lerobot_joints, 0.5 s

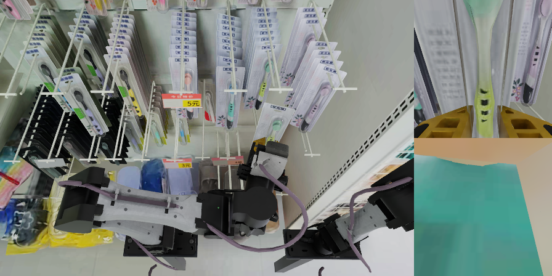R joints -65 91 94 -60 -47 -47, 270 -508 789, 83 -1 -56, -3 -100 -2, 94. L joints -92 63 41 21 -76 1, 152 -41 809, 96 -28 1, -28 -96 -2, 18. Camera -151 80 1371, 49 2 -87, 1 -100 -2
{"right_j1.pos": -64.5, "right_j2.pos": 90.7, "right_j3.pos": 93.9, "right_j4.pos": -60.2, "right_j5.pos": -47.4, "right_j6.pos": -47.4, "right_grip.pos": 100, "left_j1.pos": -92.3, "left_j2.pos": 63.0, "left_j3.pos": 41.3, "left_j4.pos": 21.4, "left_j5.pos": -75.6, "left_j6.pos": 0.9, "left_grip.pos": 19}

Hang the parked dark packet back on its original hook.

{"right_j1.pos": -64.5, "right_j2.pos": 90.7, "right_j3.pos": 93.9, "right_j4.pos": -60.2, "right_j5.pos": -47.4, "right_j6.pos": -47.4, "right_grip.pos": 100, "left_j1.pos": -88.7, "left_j2.pos": 62.9, "left_j3.pos": 41.3, "left_j4.pos": 21.3, "left_j5.pos": -71.3, "left_j6.pos": 0.9, "left_grip.pos": 0}
